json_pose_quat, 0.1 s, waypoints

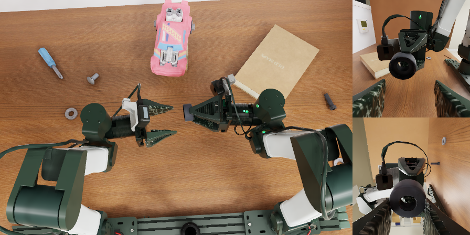R 271 -20 186, 7 100 -1, -3 0 -100, 43. L 260 40 181, 8 -100 0, -100 -8 2, 63. Camera 16 28 886, 33 -1 -94, -5 -100 -1
{"right": {"position": [0.271, -0.020, 0.186], "rotation": [0.705, -0.708, 0.034, -0.015], "gripper": 0.043}, "left": {"position": [0.260, 0.040, 0.181], "rotation": [0.485, 0.526, -0.474, 0.514], "gripper": 0.063}}

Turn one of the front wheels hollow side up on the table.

{"right": {"position": [0.272, -0.019, 0.187], "rotation": [0.705, -0.708, 0.029, -0.021], "gripper": 0.032}, "left": {"position": [0.274, 0.009, 0.185], "rotation": [0.473, 0.532, -0.469, 0.523], "gripper": 0.064}}
